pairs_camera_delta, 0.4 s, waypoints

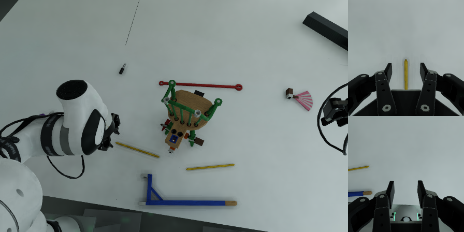R 420 14 496, -1 44 90, 100 8 -3, 38. L -239 91 743, -1 45 89, 32 -85 42, 54. Camera 756, 1 -45 -89

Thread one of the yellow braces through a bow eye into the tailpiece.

R: position x=+0 y=-1 z=-1 rotation rx=+0.1 ry=+0.2 rz=+0.3 grip=+1 | L: position x=+0 y=+3 z=+3 rotation rx=-0.2 ry=+0.1 rz=-0.2 grip=-1
